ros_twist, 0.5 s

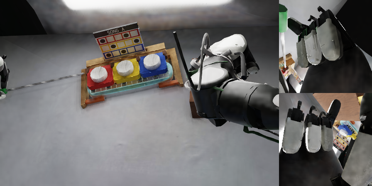R 445 -188 122, -1 26 -97, -100 -6 0, 39, tips 38 107 70, 42 41 77, 22 76 5, 36 77 -8, 48 76 -26. L 485 461 48, 9 -41 -91, 97 23 0, 14, tips 37 -87 63, 37 -44 65, 23 -70 6, 37 -68 -8, 51 -65 -21. Camera 6 -211 719, 56 29 -77, 20 -96 -22

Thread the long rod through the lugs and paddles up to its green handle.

right_twist: {linear: {x: 0.000, y: 0.000, z: 0.000}, angular: {x: 0.00, y: 0.00, z: 0.00}}
right_gripper: {position: 0.045}
right_thumb: {thumb_x: 0.000, thumb_y: 0.000, thumb_z: 0.000}
right_index: {index_x: 0.000, index_y: 0.000, index_z: 0.000}
right_middle: {middle_x: 0.000, middle_y: 0.000, middle_z: 0.000}
right_ring: {ring_x: 0.000, ring_y: 0.000, ring_z: 0.000}
right_little: {little_x: 0.000, little_y: 0.000, little_z: 0.000}
left_twist: {linear: {x: 0.006, y: -0.024, z: -0.002}, angular: {x: 0.00, y: 0.00, z: 0.00}}
left_gripper: {position: 0.007}
left_thumb: {thumb_x: 0.000, thumb_y: 0.000, thumb_z: 0.000}
left_index: {index_x: 0.000, index_y: 0.000, index_z: 0.000}
left_middle: {middle_x: 0.000, middle_y: 0.000, middle_z: 0.000}
left_ring: {ring_x: 0.000, ring_y: 0.000, ring_z: 0.000}
left_little: {little_x: 0.000, little_y: 0.000, little_z: 0.000}
